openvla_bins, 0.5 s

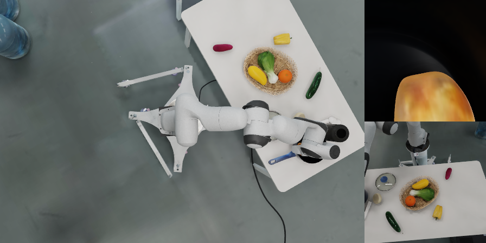R 694 151 1980, -19 0 98, -98 2 -19, 61. Camera 2008, 2 0 -100

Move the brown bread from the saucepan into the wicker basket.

128 128 128 129 127 128 159
